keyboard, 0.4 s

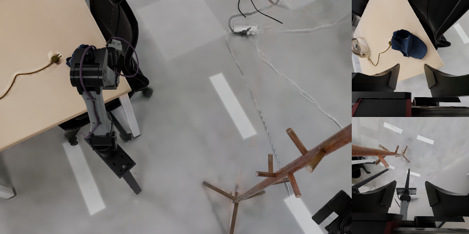R 412 883 39, 35 87 34, 69 0 -72, 87. L -316 1233 712, -31 59 75, 89 45 1, 74. Camera 1416, 0 93 36, 100 0 0

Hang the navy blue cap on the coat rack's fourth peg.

L> a14 f31 w6 i1 q2 j1 x1
